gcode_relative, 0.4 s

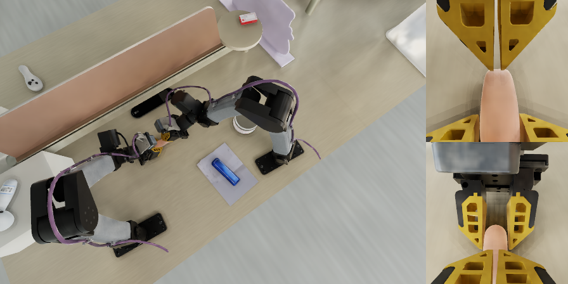R 277 67 52, -2 89 -45, 100 3 0, 0. L 275 107 12, 2 -84 -54, -100 -2 1, 26. Camera 2 3 800, 22 -12 -97, -47 -88 1

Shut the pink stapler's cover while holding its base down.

T1 G91 G1 X0.0 Y3.8 Z-7.9 A-0.2 B0.0 C-0.1 S0.0
T2 G91 G1 X0.0 Y0.0 Z0.0 A0.0 B0.0 C0.0 S21.5
